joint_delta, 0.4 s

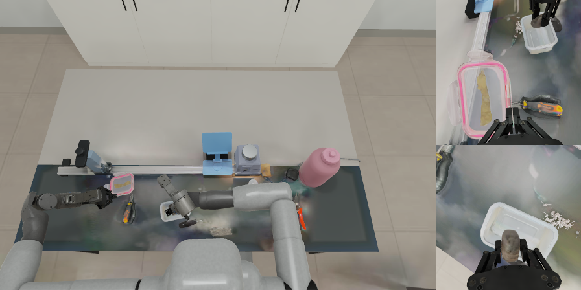R joints 76 0 -96 -91 147 30 -65, 301 175 87, 10 29 -95, 60 -78 -17, 29. L joints -15 97 44 -81 -51 -30 -65, 344 413 142, 25 -70 -66, -97 -16 -20, 2. Camera 68 -9 1262, 42 -1 -91, 0 -100 1

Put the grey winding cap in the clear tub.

R469480526528489504474471 L500500500500500500500498
